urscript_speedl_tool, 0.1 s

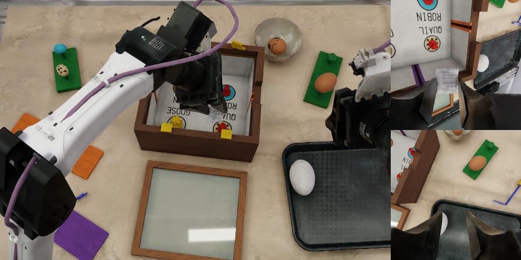R 271 654 306, -19 65 74, 97 -1 25, 40. L 36 693 355, 48 85 22, 88 -46 -11, 34. Camera 855, 0 92 40, 100 0 0

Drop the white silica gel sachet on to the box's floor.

speedl(in_tool([0.000, 0.000, 0.000, 0.00, 0.00, 0.00]), a=5) # right
rq_move(141) # right
speedl(in_tool([-0.021, 0.012, 0.089, 0.00, 0.00, 0.00]), a=5) # left
rq_move(179) # left
